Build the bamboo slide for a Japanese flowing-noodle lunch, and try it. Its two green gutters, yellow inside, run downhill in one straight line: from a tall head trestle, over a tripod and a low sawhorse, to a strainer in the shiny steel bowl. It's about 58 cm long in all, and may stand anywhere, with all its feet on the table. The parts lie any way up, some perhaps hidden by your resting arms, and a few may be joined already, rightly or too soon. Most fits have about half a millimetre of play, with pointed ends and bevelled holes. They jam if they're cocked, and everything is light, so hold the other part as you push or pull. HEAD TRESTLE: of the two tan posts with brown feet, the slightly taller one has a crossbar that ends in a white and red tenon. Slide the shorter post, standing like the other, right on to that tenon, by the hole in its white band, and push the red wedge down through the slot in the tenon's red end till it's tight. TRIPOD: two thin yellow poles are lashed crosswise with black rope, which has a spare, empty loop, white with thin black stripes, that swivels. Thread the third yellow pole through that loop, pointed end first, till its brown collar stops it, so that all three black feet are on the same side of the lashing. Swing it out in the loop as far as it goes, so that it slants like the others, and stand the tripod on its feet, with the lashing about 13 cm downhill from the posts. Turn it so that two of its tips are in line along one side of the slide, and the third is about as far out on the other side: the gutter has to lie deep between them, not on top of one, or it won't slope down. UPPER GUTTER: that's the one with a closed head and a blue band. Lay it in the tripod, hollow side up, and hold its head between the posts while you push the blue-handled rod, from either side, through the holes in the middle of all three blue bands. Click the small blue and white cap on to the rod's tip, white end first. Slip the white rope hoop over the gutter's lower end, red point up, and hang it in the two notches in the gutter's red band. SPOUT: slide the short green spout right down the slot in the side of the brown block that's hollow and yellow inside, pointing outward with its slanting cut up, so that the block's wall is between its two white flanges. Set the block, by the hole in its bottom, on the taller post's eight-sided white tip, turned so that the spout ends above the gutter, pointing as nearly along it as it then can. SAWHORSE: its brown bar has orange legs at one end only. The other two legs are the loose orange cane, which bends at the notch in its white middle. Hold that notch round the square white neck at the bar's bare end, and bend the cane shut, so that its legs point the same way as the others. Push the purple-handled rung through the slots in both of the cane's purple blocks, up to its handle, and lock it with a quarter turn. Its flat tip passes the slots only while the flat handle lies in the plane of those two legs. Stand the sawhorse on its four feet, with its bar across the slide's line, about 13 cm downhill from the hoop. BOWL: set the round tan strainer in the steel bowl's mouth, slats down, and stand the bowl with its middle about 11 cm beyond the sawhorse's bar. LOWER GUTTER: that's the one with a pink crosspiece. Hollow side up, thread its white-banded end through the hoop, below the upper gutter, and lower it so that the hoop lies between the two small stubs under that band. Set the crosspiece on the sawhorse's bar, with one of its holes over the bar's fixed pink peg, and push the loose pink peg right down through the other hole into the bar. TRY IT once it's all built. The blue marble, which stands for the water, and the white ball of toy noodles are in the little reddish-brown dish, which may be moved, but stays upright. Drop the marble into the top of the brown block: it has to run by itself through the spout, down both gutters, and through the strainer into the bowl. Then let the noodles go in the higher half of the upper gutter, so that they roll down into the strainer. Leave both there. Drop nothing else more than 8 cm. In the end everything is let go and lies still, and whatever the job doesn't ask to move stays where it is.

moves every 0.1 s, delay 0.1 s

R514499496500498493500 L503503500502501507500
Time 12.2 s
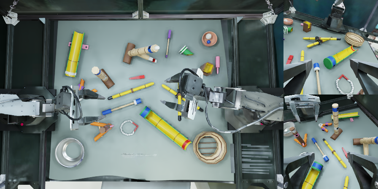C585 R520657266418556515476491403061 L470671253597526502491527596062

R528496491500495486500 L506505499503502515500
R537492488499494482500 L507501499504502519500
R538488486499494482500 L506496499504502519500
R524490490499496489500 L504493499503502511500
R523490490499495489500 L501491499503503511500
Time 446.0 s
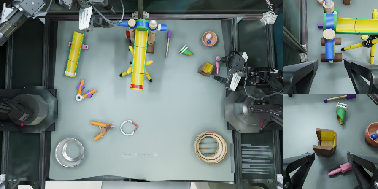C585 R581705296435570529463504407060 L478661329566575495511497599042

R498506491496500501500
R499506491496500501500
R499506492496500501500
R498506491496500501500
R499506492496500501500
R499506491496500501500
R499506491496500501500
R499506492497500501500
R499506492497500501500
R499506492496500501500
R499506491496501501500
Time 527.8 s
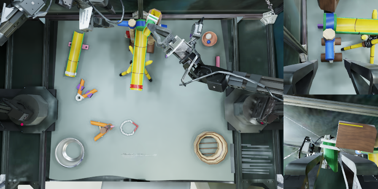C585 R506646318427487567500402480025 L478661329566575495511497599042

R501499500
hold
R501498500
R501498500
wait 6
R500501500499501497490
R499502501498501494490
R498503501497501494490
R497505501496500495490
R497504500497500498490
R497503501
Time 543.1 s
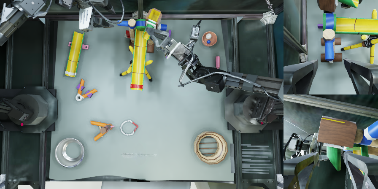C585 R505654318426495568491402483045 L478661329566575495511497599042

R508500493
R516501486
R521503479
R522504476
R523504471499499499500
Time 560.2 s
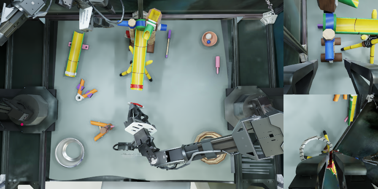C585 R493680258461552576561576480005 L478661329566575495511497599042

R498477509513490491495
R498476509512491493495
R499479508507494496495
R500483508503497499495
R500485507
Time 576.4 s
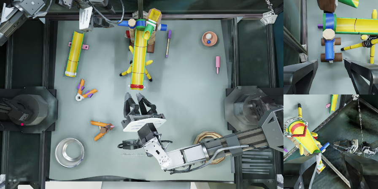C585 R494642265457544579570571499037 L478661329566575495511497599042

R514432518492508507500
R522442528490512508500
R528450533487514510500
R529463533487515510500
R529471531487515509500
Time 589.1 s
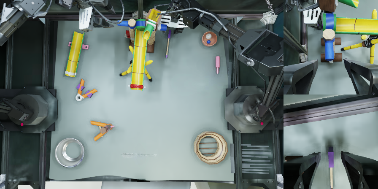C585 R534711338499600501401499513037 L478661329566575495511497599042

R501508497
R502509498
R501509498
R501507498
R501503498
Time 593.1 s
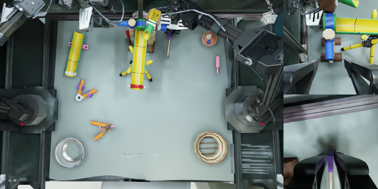C585 R536713336502600499401502513009 L478661329566575495511497599042

R522476482503512502491
R527483479503514502491
R525487483502513502491
R527489482502514502491
R527490482502514502491
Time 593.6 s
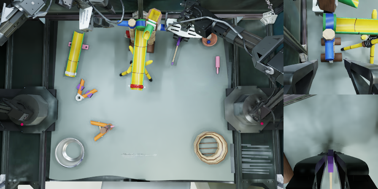C585 R547709326502600499405502530009 L478661329566575495511497599042

R526490484502513502491
R519492489502510501491
R515495491502508501491
R513498492501508501491
R513499493501507501491
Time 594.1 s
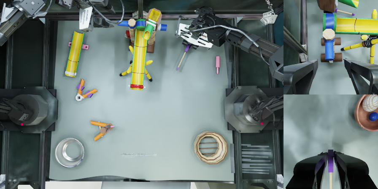C585 R555708319502600500410502543009 L478661329566575495511497599042

R512499495501506501491
R508498498502505502491
R505500500501504501491
R502501502501503501491
R502504502
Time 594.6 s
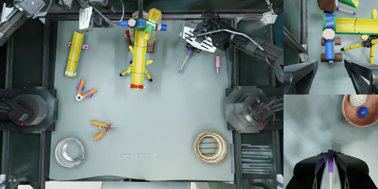C585 R557709317501600500412501547009 L478661329566575495511497599042

R502506502
R503507502
R502504502
R502502502
R502501502
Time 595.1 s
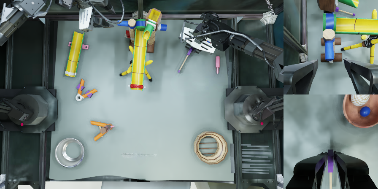C585 R557711317501600501412500547009 L478661329566575495511497599042

R502501502
R502501502
R502501502
R502500502
R502500502
R502500502
R502500502
R502500502
R502500502
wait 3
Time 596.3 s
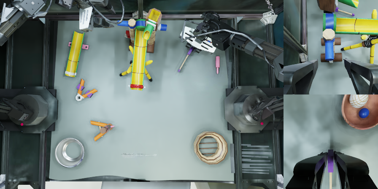C585 R558711317501600501412500548009 L478661329566575495511497599042

hold
R500503499
R500506499
R500507500
R499507500
R500506500
R500506499
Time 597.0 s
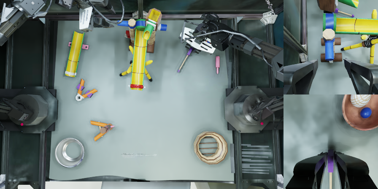C585 R558713317500600501413500548009 L478661329566575495511497599042

R500505500
R500504500
R500503500
R500503500
R500503500
R499502500
R500502500
R499502500
R500503500
R500503500
R500502500
R500503500
R500503500
R500503500
R500503500
R500503500500500500517
R500503500500500500517
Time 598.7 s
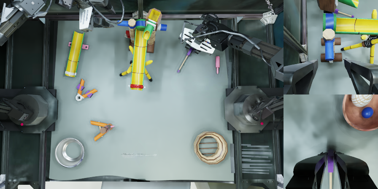C585 R558714317500600501413500548011 L478661329566575495511497599042

R500503500500500500514
R500503499
R500503499
R500503499
R500503499
R500503499
R500503499
R500503499
R500503499
R500503499
R500503499
R500503499
R500503499
R500503499
R500503499
R500502499
R500503499
R500503499
R500491499 L494482500501501498500
R500480499 L489464501503502496500
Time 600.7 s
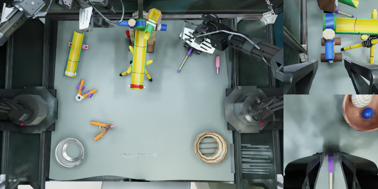C585 R558713317501600500413501549025 L477659329566575493512498599042

R499469500 L502453498508505490500
R497462503 L518451495513506485500
R496471504502500502500 L531459490513507483500
R495482505502500502500 L538465486513506484500
R496489504 L533473487510505487500
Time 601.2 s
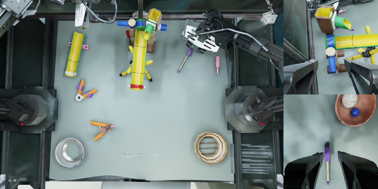C585 R559706316502600499413502549025 L484645327578563498518481597042

R495490505502499502500 L532475487510504487500
R495491504502499502500 L533476486510504486500
R495491505502499502500 L530477485509503487500
R495491505502500502500 L531477482509502487500
R495491505502500502500 L531477482509501487500
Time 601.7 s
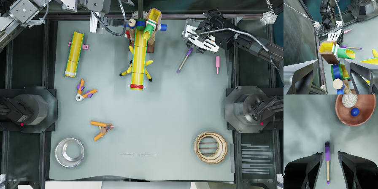C585 R559706316502600499413502549025 L497636322588548503517463591042

R496492504 L530478482509501488500
R496492504502499502500 L529478481509500488500
R496492504502499502500 L530478479509499487500
R496491505 L528478479509498488500
R496492504 L528479476509496488500
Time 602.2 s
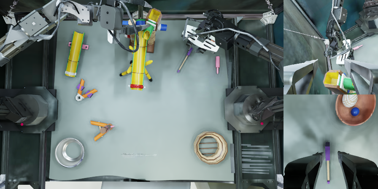C585 R559706316502600499413502549025 L511628315595530509509447584042

R496492504 L528479475510494488500
R496492504 L524482477509494490500
R496492504 L523487474509491493500
R496492504 L522491473509488494500
R497493504 L519500468510485499500
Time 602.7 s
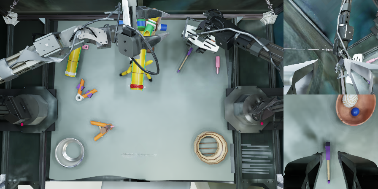C585 R559705316501600500413501549025 L522621306596515524492433574042

R498495503 L515510465508484504500
R498496502 L508521468506485510500
R498496502 L503530468504487514500
R499497502 L501527479501491511500
R499497502 L499526479501493512500
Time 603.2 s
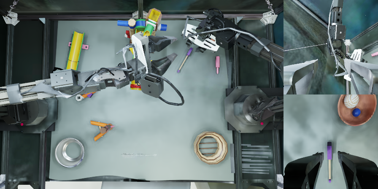C585 R558704317501600500413501549025 L526628292586523545487425564042

R499497502 L497528477503494514500
R499497502 L497524479502495512500
R499497502 L497523472502497513500
R499497502 L494524473503497515500
L495519477503498513500
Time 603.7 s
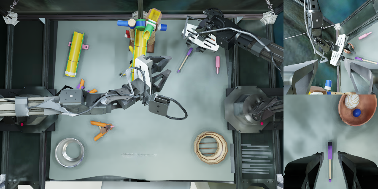C585 R558704317500600501413500549025 L523641283575540552499421562042

L494517474502499513500
L492518473502499514500
L493516475502499512500
L492516473502501513500
L490517472502501515500
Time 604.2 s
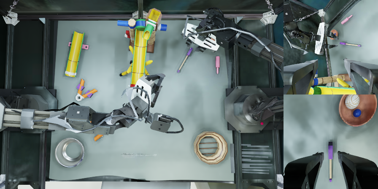C585 R558703317500600501413500549025 L518651272563555554516422560042

L492513476502501512500
L490514473502502513500
L488515472502503515500
L490512475501503512500
L488512474501503512500
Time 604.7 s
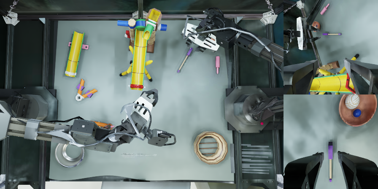C585 R558703317500600501413500549025 L512660261550568553536428559042

L486514472501504514500
L488511476501503512500
L487510475501504513500
L484511474502505515500
L487508477502505512500
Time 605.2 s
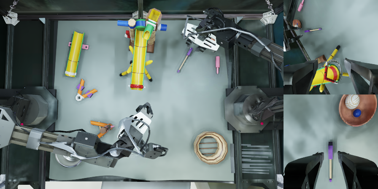C585 R558703317500600501413500548025 L504667250535578551555438556042

L485509476501505512500
L482509474501506514500
L485508479501505511500
L484508477501506512500
L481508476501507514500
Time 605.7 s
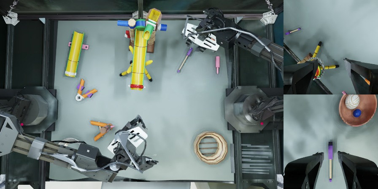C585 R558703317500600501413500548025 L496672240522584549570452552042

L484506480501506512500
L482506478501506512500
L479507477501507514500
L484506482501506511500
L482506480500507512500
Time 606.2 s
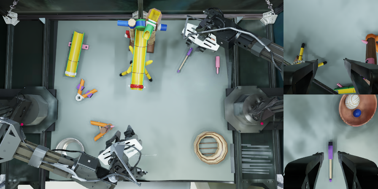C585 R558703317500600501413500548025 L485677230506588547585471544042

L477508480500508515500
L482505484501506511500
L480509484501507512500
L476513486501508515500
L481511490501507511500
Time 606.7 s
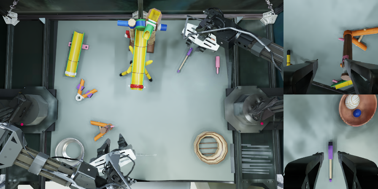C585 R558703317500600501413500548025 L476680223493588546592488536042

L483518498501505509500
L485523505501504507500
L486525507501504506500
L490519507501503505500
L493516508501502503500
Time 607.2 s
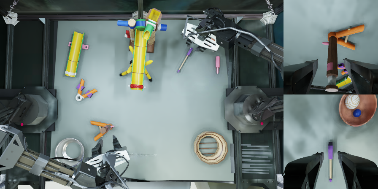C585 R558703317500600501413500548025 L469688222487588546595498531042

L495515509
L497514510
L498511510
L499509509
L499509509
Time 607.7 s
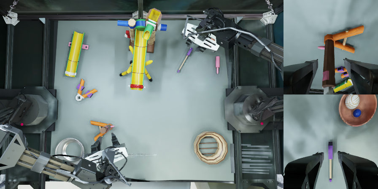C585 R558703317500600501413500548025 L468693224486588546595500530042

L499509509
L499509509
L499507508
L499505507
L500503506
